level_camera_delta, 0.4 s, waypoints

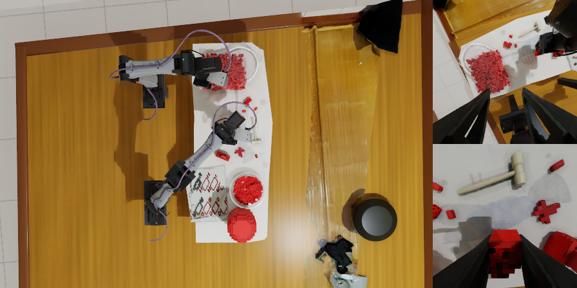R 10 1944 44, 23 97 -3, -13 0 -99, 40. L -77 1734 260, 35 93 -13, -29 -2 -96, 50. Camera 1996, -4 100 0, 100 4 0

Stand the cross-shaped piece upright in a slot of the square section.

R499511497498504499460 L500500500500500500499
